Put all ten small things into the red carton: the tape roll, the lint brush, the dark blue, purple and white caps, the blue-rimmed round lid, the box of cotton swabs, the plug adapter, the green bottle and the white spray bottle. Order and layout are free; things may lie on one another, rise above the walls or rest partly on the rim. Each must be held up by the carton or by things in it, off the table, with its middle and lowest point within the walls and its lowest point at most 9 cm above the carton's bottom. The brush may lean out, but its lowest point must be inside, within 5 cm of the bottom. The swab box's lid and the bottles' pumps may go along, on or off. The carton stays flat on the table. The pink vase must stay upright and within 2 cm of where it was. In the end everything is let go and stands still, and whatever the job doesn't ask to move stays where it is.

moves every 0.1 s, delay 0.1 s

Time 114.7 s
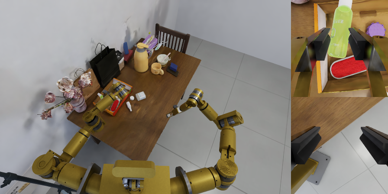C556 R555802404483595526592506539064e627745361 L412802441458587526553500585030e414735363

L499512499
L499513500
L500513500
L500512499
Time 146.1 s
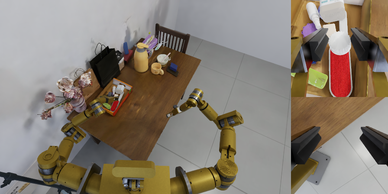C556 R555802404483595525592506539064e627745361 L435809453521575563595499470037e367770359

L499512499
L500512499
L500512500
L499512500
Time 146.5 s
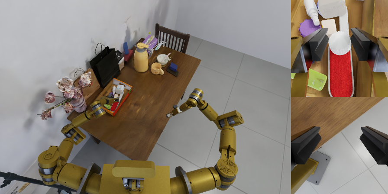C556 R555802404483595525592506539064e627745361 L435814453520575563595500469037e367772357

L499512499
L500512499
L499510499
L499507499
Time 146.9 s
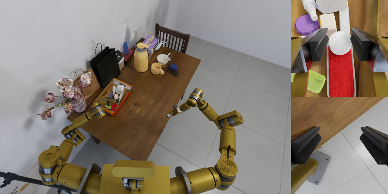C556 R555802404483595525592506539064e627745361 L435818453520575563595500469037e366774356

L499503500499500500514
L500501500499500500514
L500499501500500500511
L500500500
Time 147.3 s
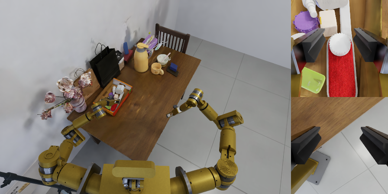C556 R555802404483595525592506539064e627745361 L434820453520576562595499470048e366775355

hold
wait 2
L500494500
L500488500
L501477501
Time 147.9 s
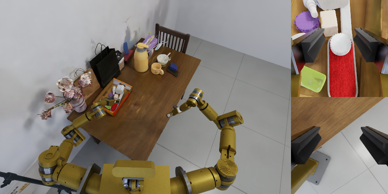C556 R555802404483595525592506539064e627745361 L434819453520576562595499470049e366774356

L501469501
L499463496
L498462490
L496462486
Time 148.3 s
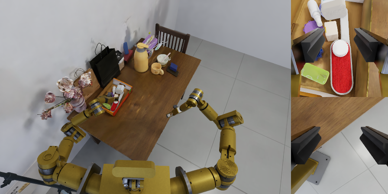C556 R555802404483595525592506539064e627745361 L433806451520576561595500470049e367769359

L495462483
L498477491
L501492499
hold
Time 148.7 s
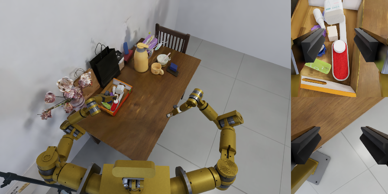C556 R555802404483595525592506539064e627745361 L432795446520576562595500469049e366765362

hold
hold
hold
hold
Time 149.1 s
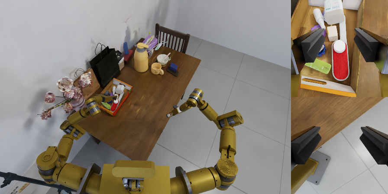C556 R555802404483595525592506539064e627745361 L432795446520576562595500469049e366765362

hold
hold
hold
hold
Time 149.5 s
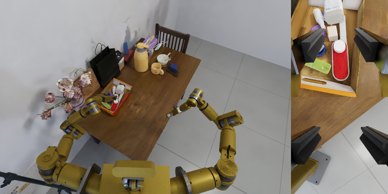C556 R555802404483595525592506539064e627745361 L432795446520576562595500469049e366765362

hold
hold
hold
hold
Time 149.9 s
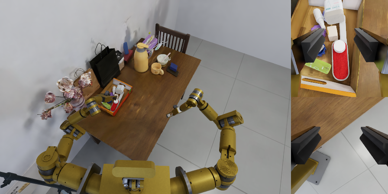C556 R555802404483595525592506539064e627745361 L432795446520576562595500469049e366765362

done
